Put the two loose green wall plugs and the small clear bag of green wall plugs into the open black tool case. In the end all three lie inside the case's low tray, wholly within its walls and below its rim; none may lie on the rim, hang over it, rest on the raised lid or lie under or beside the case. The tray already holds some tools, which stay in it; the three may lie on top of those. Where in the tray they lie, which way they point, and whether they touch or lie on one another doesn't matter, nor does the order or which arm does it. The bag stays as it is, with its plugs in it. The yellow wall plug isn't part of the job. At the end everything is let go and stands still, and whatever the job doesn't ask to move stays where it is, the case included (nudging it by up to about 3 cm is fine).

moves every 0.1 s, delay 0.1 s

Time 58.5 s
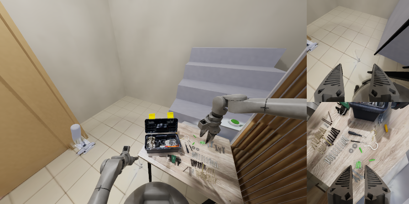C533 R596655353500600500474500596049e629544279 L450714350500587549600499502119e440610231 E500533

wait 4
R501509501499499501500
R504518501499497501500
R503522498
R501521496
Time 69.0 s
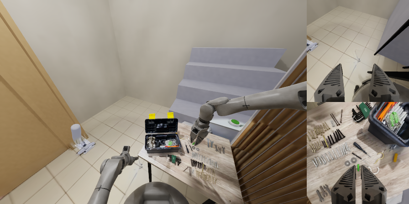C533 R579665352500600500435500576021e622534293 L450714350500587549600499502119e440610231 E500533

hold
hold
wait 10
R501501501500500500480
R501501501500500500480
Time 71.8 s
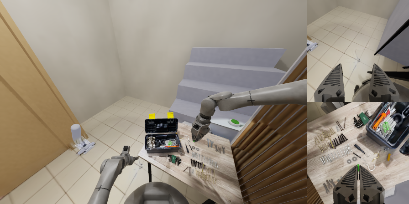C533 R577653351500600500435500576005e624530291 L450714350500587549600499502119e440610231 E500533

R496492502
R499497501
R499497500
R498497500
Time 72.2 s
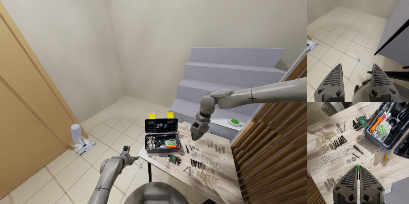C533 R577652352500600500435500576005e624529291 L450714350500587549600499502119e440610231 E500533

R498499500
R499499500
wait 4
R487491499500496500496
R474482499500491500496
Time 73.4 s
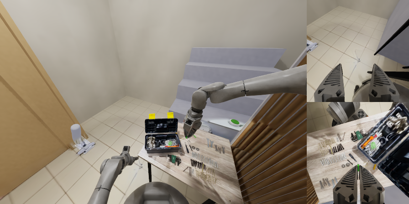C533 R556641351499600501421499561005e616524300 L450714350500587549600499502119e440610231 E500533

R439502490498479499496
R439505490498481499496
R439506490499482499496
R439506489499482500496
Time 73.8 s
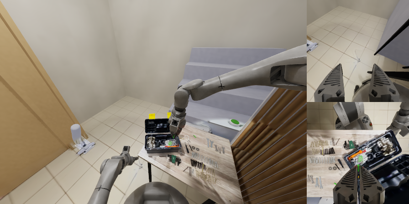C533 R532641349500600501408500538005e602523312 L450714350500587549600499502119e440610231 E500533

R450512491499484500496
R461519492499487499496
R479528495499493499496e475512511
R491535497499497500496e485515507
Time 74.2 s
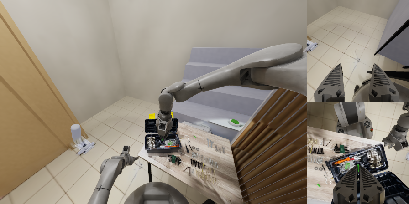C533 R515646347500600500403500523005e589526318 L450714350500587549600499502119e440610231 E500533

R500530498
R500523498
R501514498
R502508499
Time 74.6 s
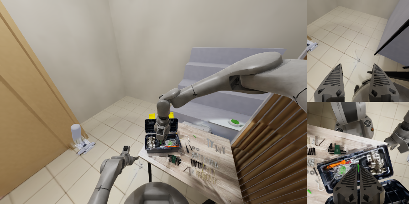C533 R515654346500600499403500522005e586530319 L450714350500587549600499502119e440610231 E500533

R501504500501499500514
R501504500501499500514
R502503500500500499512
R502503502
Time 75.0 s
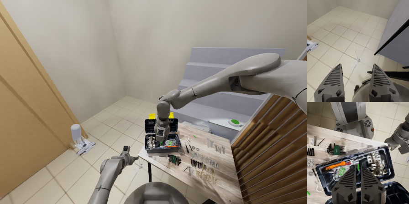C533 R515655347500600500402500522017e586530319 L450714350500587549600499502119e440610231 E500533

R501503500
R501502498
hold
hold
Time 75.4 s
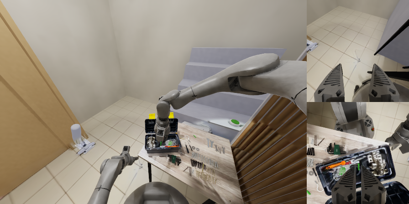C533 R515655346500600500402500522017e586530319 L450714350500587549600499502119e440610231 E500533

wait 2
R501488501
R501475501
R515466504500495501500
R530465508500491501500
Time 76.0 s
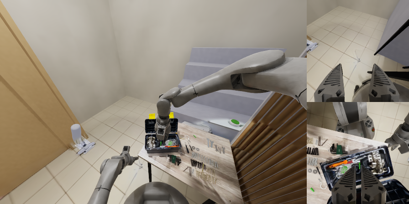C533 R517648346500600499402501519017e589527318 L450714350500587549600499502119e440610231 E500533

R548477512501488500500
R555488514501486501500
R558494512500485501500
R558494513500486501500
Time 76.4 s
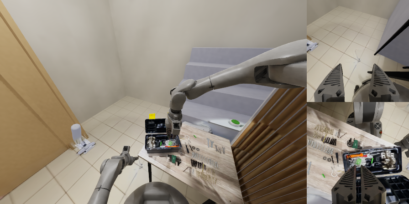C533 R539644351501600500400501499017e601522312 L450714350500587549600499502119e440610231 E500533

R557495514500485501500
R557496516500484501500
R556497518500485501500
R555498521499487501500e511517493
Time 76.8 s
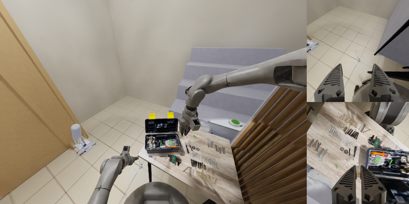C533 R562643358501600501403501476017e609524307 L450714350500587549600499502119e440610231 E500533

R551505522499486501500e504523498
R551514517498484500500
R540525511497491500500
R532533508497498501500
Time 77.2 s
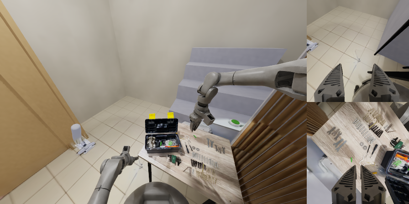C533 R582646369501600501409501458017e611531306 L450714350500587549600499502119e440610231 E500533

R520534504
R509528503e497506503
R502517502e497498503
R498502507
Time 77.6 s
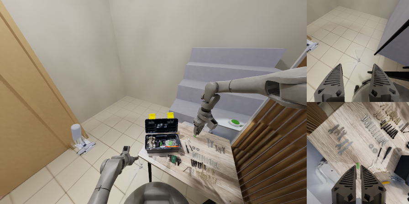C533 R589658368501600498409500458017e610536306 L450714350500587549600499502119e440610231 E500533

R495496507
R496498503
R497498503
R497498502
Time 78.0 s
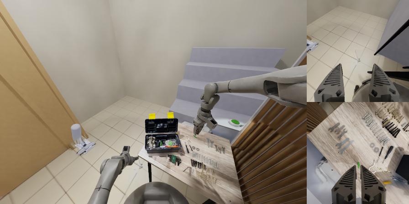C533 R588658370500600499409500458017e609535307 L450714350500587549600499502119e440610231 E500533

R498499501
hold
hold
hold
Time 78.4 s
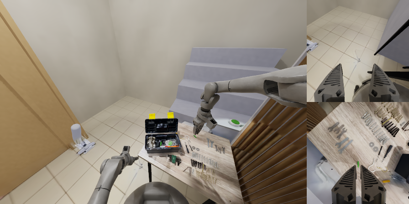C533 R587658370500600500409499458017e609536307 L450714350500587549600499502119e440610231 E500533

hold
R501508500500499500500
R501515499501498500500
R502518498
R503517498
R504514499
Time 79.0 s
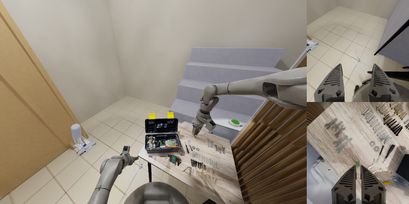C533 R587663370499600501410500457017e609537307 L450714350500587549600499502119e440610231 E500533

R503511498
R502508498
R502506498e496498503
R502504499e497497503
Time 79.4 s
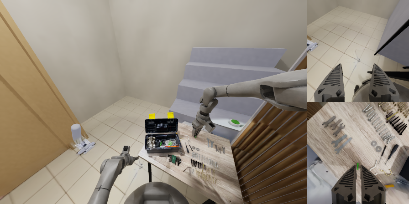C533 R588665370500600500410500457017e609538307 L450714350500587549600499502119e440610231 E500533

hold
hold
hold
R500501500500500500483
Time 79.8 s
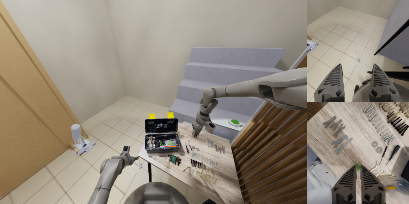C533 R587665370500600501410500457017e608537307 L450714350500587549600499502119e440610231 E500533

R500501500499500500483
hold
R502502499
R503502498
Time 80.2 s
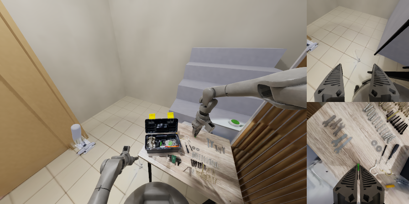C533 R587665370499600500410500457004e608537308 L450714350500587549600499502119e440610231 E500533

R502502498
R501501499
hold
hold
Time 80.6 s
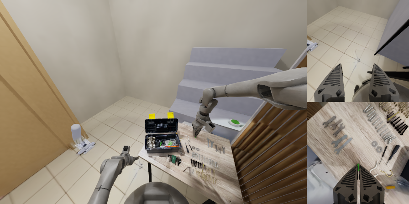C533 R587665370500600500410500457004e608537308 L450714350500587549600499502119e440610231 E500533

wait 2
R500495500
R500489500
R499477501
R497468502
R491468501
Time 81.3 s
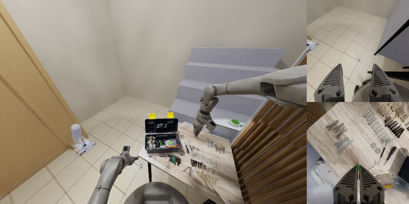C533 R588659369501600499410500456004e609534307 L450714350500587549600499502119e440610231 E500533

R487471501
R491482502
R495491503e500490500
R497496503e500493501
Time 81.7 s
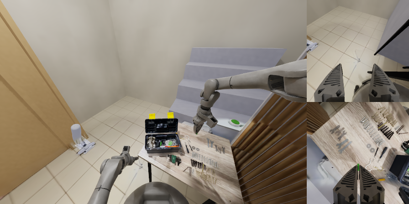C533 R586652368501600499410500457004e610530307 L450714350500587549600499502119e440610231 E500533

R494496505
R495497504
R496497504
R497498503
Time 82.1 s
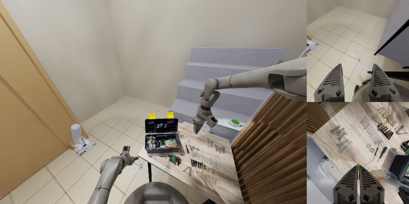C533 R585652368500600499410500456004e609529307 L450714350500587549600499502119e440610231 E500533

R498499502
hold
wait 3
R489491497
R477482493
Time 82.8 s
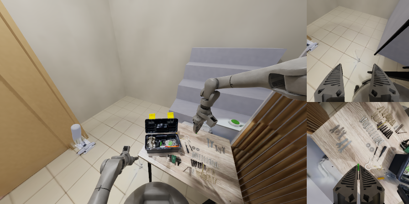C533 R582649368499600500410499457004e609527307 L450714350500587549600499502119e440610231 E500533

R465477486
R458477480
R453486477
R453495475
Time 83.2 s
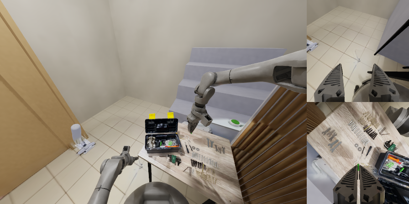C533 R564642359499600499410499457004e607522308 L450714350500587549600499502119e440610231 E500533

R450500478
R447500483
R445501487
R444501489
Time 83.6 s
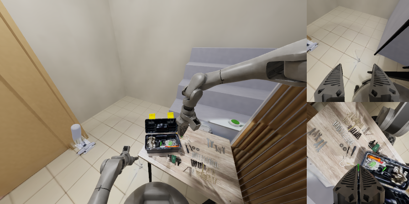C533 R545642353499600500409499458004e601519312 L450714350500587549600499502119e440610231 E500533

R443502489
R444504488500499499496
R455513490
R467521492e477520512
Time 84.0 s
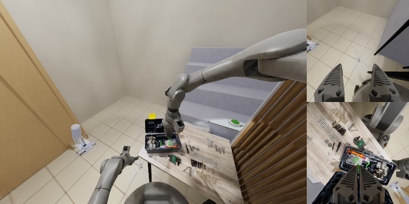C533 R523642349499600501410500457004e589519317 L450714350500587549600499502119e440610231 E500533

R483529493e488526507
R495534494
R502529498
R502523497
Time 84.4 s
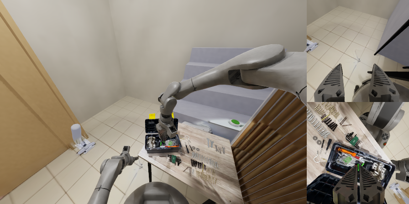C533 R519653348500600500410500457004e584526320 L450714350500587549600499502119e440610231 E500533

R502513498
R502507498
R502504500500500499514
R502504500500500499514
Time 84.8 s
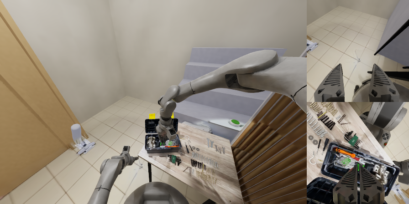C533 R518655348500600500410500457011e583528320 L450714350500587549600499502119e440610231 E500533

R503504499500500499512
R503503498
R502502499
R502502499
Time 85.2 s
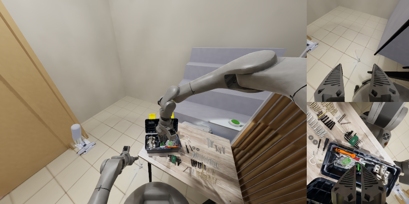C533 R519655348500600500410500457017e584527320 L450714350500587549600499502119e440610231 E500533

R502502499
R501501500
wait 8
R501491499
R501480499
R505465500
R509454501
R520460500501500501521
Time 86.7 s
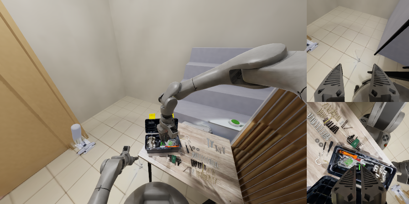C533 R522645346501600499410501457017e587523318 L450714350500587549600499502119e440610231 E500533

R530470499501500501521
R529482498501500501519
R520487500501500501509e522497489
R509493501501500501505e512501494
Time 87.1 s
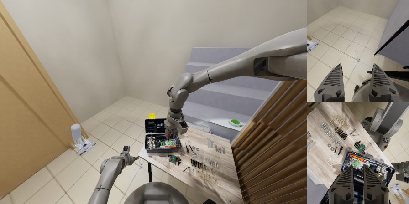C533 R533638345501600500410501457043e596517314 L450714350500587549600499502119e440610231 E500533

R502496503
R498498502
R498498503
R498498503
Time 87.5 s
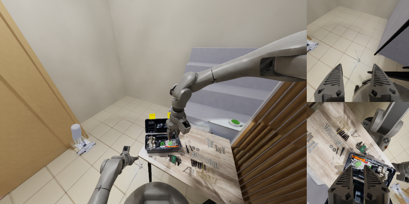C533 R533637345500600500410500457044e598517313 L450714350500587549600499502119e440610231 E500533

R498498503
R498498502
R498498501
R499499501
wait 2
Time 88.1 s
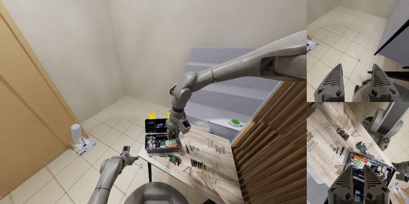C533 R533637345500600500410500457044e598517313 L450714350500587549600499502119e440610231 E500533

hold
hold
hold
hold
